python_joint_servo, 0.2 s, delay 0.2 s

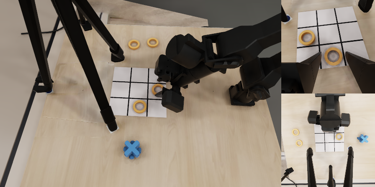R joints 1 65 19 -9 3 5, 257 -7 26, 57 -5 -82, -9 -100 -1, 52. Camera 295 285 544, 3 -46 -89, -100 -7 0
arm.servo_j([0.011, 1.138, 0.325, -0.156, 0.055, 0.088])
arm.gripper.move(0.052)

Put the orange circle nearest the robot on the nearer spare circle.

arm.servo_j([0.006, 1.154, 0.314, -0.131, 0.054, 0.086])
arm.gripper.move(0.010)
